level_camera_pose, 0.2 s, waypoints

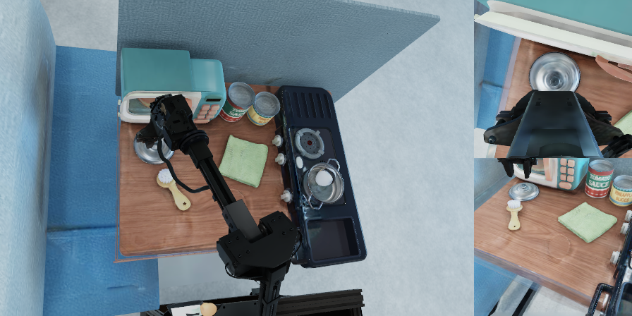R 69 679 272, -1 100 4, 92 0 39, 34. Camera 752, 31 89 33, 94 -33 0
R517670318499600504592500539034

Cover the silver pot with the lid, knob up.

R517671320500600503593499537034
